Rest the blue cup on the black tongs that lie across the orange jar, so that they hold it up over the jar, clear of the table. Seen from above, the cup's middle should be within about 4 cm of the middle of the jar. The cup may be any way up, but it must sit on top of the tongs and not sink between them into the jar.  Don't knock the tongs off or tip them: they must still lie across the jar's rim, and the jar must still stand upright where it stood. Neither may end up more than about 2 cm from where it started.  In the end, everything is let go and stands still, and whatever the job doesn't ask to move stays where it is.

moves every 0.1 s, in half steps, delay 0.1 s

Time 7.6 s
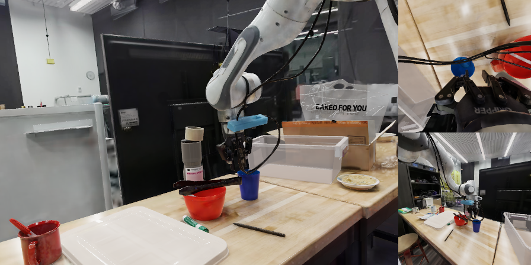C506 R532564476511599504410511458045e572444378

R503538495
R503528495
R504520492
R504520492
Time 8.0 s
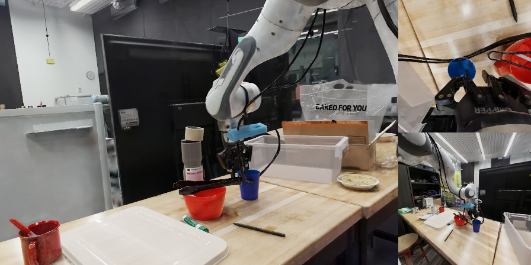C506 R532569477511599504410512458045e570446381

R504520492
R506522492
R506522492
R506518492
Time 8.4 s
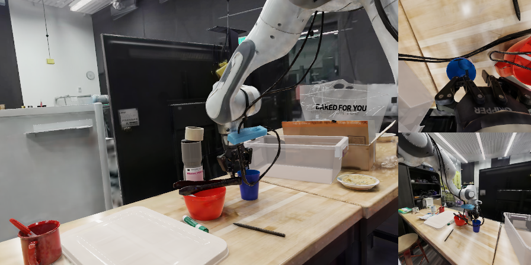C506 R532572477512599505410512458045e569447382

R506512492
R506506492
R506502492
R504502492
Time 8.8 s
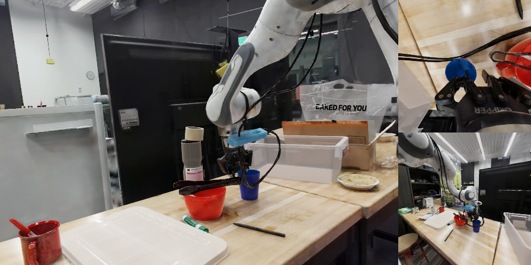C506 R532573477512599505410513458045e569447382

R504500492
R502500493
R499498492
R499498492
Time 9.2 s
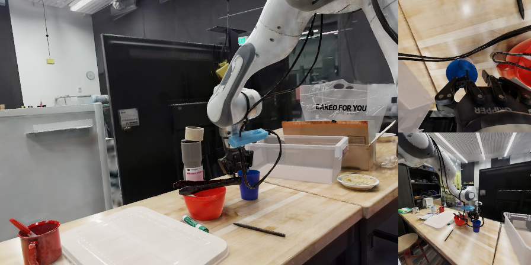C506 R532574477512599505410513458045e569447382

R499498492
R499498492
R499496492
R500496494
R500496494
R500494494
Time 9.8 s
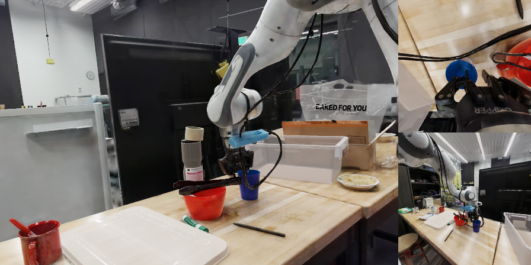C506 R532574477511599504410512459045e569447382

R498494494
R498494494499498503460
R498494494499498503460
R498494494499498503460
